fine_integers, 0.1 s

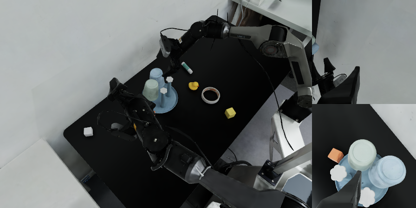R 529 -48 190, 38 47 -80, 82 -58 5, 99. L 429 230 386, 90 -36 -25, 40 44 81, 100. Camera 136 430 885, 35 -38 -86, -74 -67 0
52886,-4780,19011,-24438,-12930,-8515,9921,42931,23032,38630,11598,14298,4224,9987

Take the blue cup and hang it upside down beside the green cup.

52822,-5649,20516,-24597,-12671,-8538,10040,42930,23031,38632,11596,14290,4229,10040
